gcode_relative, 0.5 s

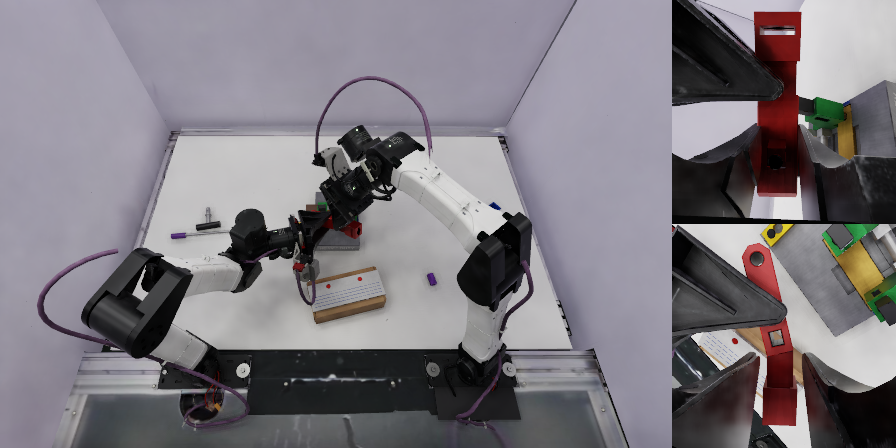R 305 -9 181, 8 48 -87, 74 -62 -27, 34. L 307 26 161, 27 -96 -8, -39 -4 -92, 30. Camera -109 13 853, 51 -1 -86, -1 -100 1

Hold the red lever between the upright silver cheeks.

T1 G91 G1 X3.9 Y-16.3 Z34.6 A0.7 B-0.8 C-1.7 S33.2
T2 G91 G1 X0.0 Y0.0 Z-0.4 A0.0 B0.0 C0.0 S0.0
